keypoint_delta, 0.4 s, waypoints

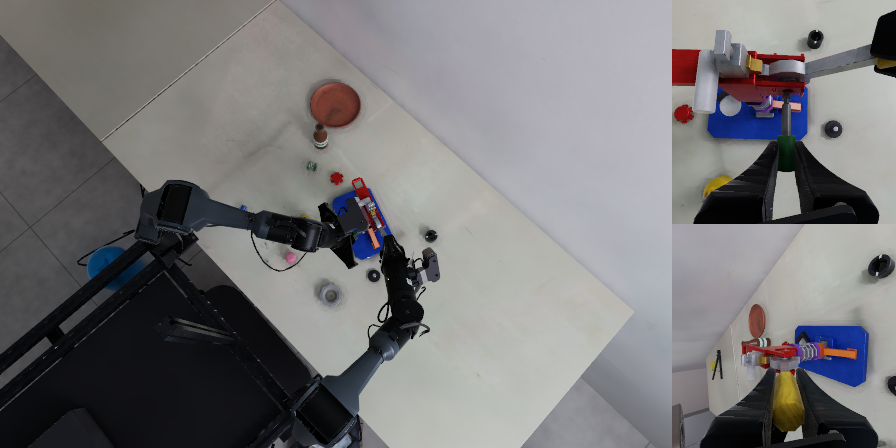R 125 1131 267, -7 55 83, 24 82 -52, 18. L 32 1173 298, 43 88 21, 43 1 -90, 15. Camera 1337, 0 96 27, 100 0 0

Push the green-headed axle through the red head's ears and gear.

R499501500506515490497486509 L508498502495498515508499487
